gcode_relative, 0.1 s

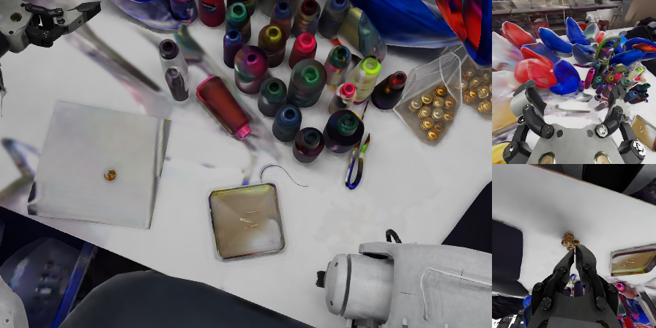R 237 -151 41, 0 0 -100, -22 98 0, 2. L 462 336 321, 93 -28 -25, -28 -96 3, 120. Camera 199 -6 1025, 16 6 -98, 34 -94 0

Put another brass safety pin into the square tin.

T1 G91 G1 X1.6 Y5.8 Z3.9 A-0.3 B0.1 C-2.7 S0.0
